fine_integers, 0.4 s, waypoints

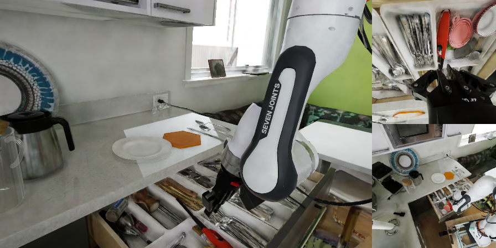R 394 167 -50, 31 13 -94, -16 98 8, 25. Camera -12 527 379, 80 -52 -31, -53 -85 4
39405,16729,-5021,-2046,28048,1488,2453

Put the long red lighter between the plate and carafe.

41909,18775,-11860,-2605,28048,1492,2395
